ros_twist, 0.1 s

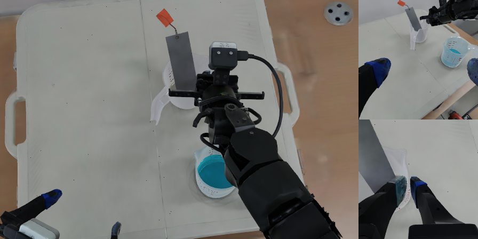R 468 -97 84, 78 -1 -63, -10 -99 -11, 4. L 210 124 225, 78 -56 -28, -57 -82 6, 93. Camera 58 12 913, 37 -4 -93, -12 -99 0

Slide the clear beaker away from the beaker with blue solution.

right_twist: {linear: {x: 0.029, y: 0.000, z: 0.002}, angular: {x: -0.01, y: 0.00, z: -0.05}}
right_gripper: {position: 0.000}
left_twist: {linear: {x: 0.000, y: 0.000, z: 0.000}, angular: {x: 0.00, y: 0.00, z: 0.00}}
left_gripper: {position: 0.093}
